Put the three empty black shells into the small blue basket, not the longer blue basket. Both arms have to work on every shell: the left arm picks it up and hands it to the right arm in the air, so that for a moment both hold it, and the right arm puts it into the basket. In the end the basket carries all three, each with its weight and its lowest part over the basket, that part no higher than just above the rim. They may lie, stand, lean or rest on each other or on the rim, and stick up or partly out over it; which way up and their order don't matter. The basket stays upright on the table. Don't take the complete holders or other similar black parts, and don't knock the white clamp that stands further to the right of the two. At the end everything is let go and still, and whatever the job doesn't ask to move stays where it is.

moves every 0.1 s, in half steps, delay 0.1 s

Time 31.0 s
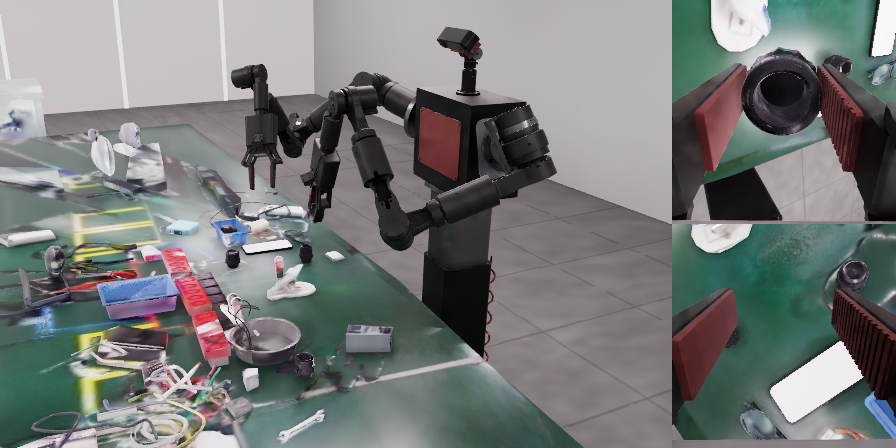C520 R443650747505587451403515518058e460636831 L484648688483588544468453583042e533627609

R548446437480468507506 L450444564517500506490
R547446439481470506506 L450444564517500506490
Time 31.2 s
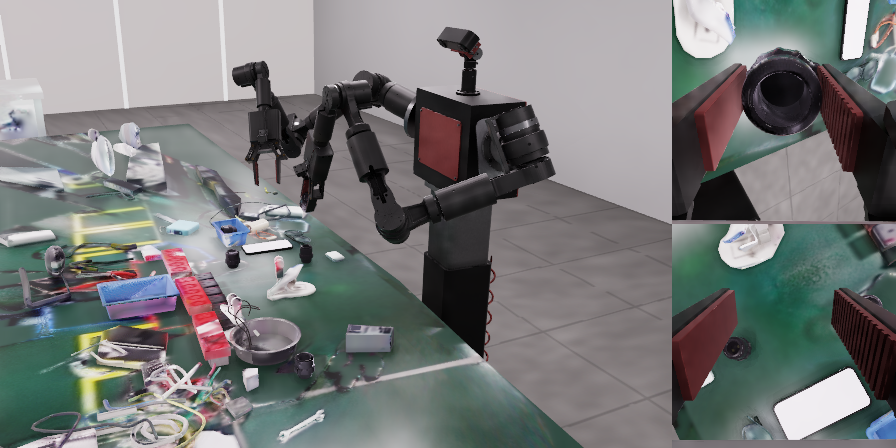C520 R448644741508584446401513505059e459635827 L479642694481585549470448580042e531625612

R547448439481470506506 L452446565519500507490
R547446439482468508500 L452446565519500507490
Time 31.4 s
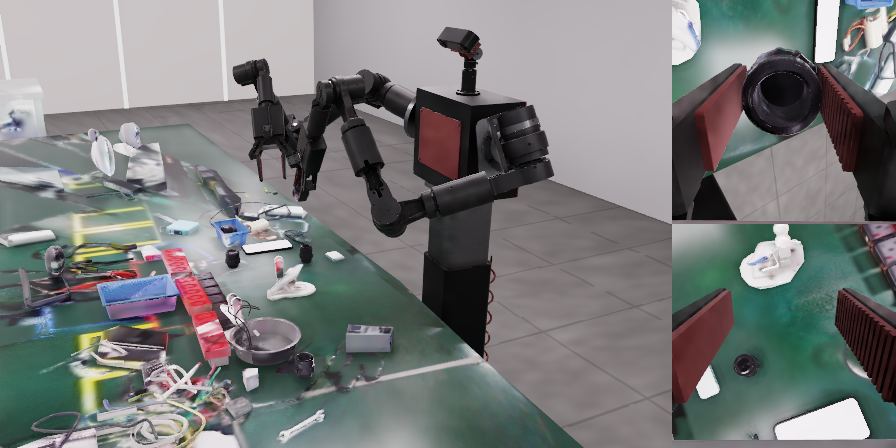C520 R453639735512580441401510493063e459634823 L473636701479581554471442576042e529622614

R544446440483468506500 L456446565517500506490
R539446442481468506500 L458444565517500506490
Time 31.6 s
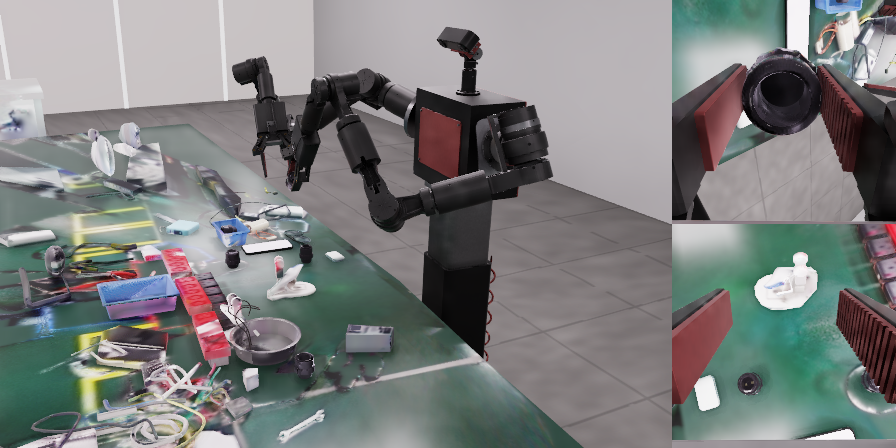C520 R458633728517577438402506481064e458633819 L468631708477577559473436572042e528620617

R526456454485476505500 L470454555513500505490
R518464464489484502500 L483464545509500504490
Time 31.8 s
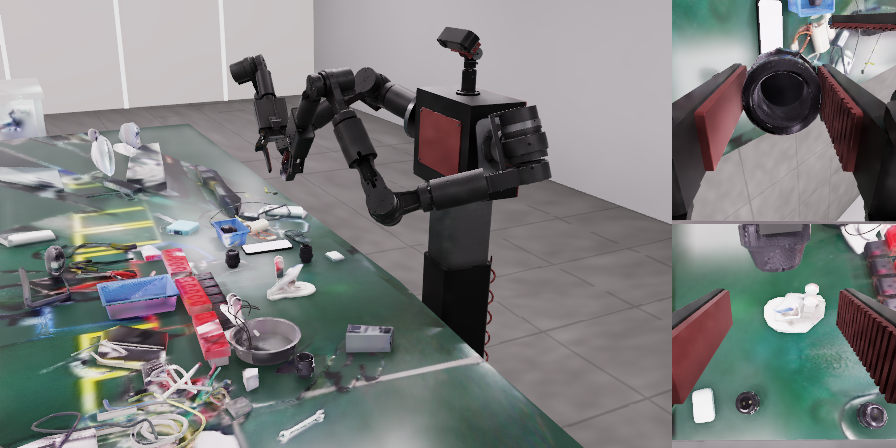C520 R461628723523573436405503470064e457632815 L465626714475573563474432569042e527618620

R511474476493492502500 L491476529
R505484487 L493484519
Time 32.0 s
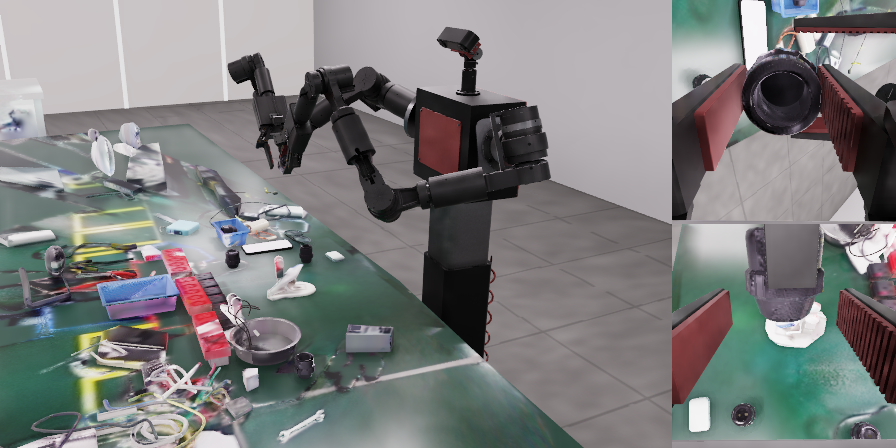C520 R463625720525571434406501465064e457630813 L463623718475571565475430567042e526617622

R502492494500498500460 L496490509e495482492
R501496496500500500460 L499494502e497486486
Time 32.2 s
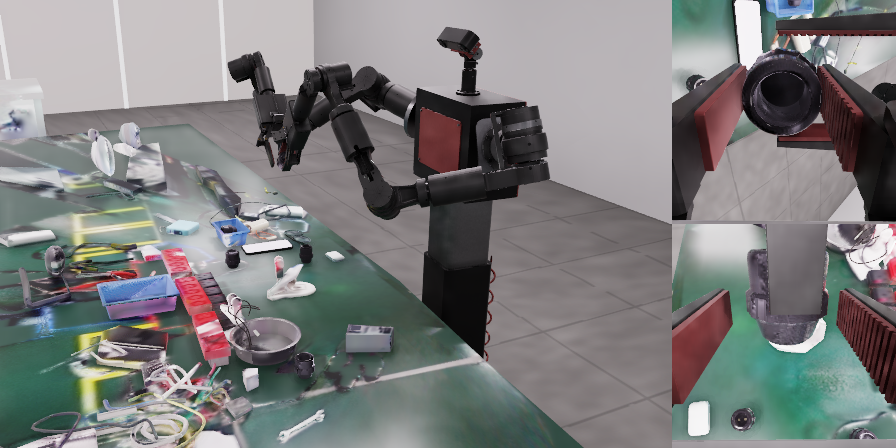C520 R463624719526571434407500464059e457630812 L463621720475571566475430566042e525615623

R501498498500500500470 L499498497
R500498500500500500485
